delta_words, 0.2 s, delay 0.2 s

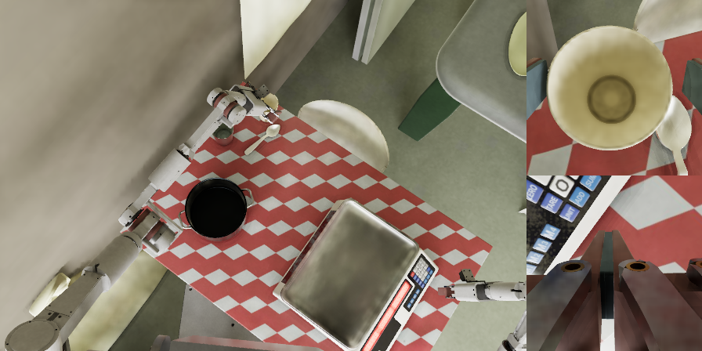R 491 1334 70, -24 97 5, 97 23 6, 0. L 23 1327 624, 43 84 34, 62 -1 -78, 78. Camera 1406, 0 96 29, 100 0 0

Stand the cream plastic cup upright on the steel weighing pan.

R right 0 tipaway 0 L left 2 away 1 tipaway 0 close 39
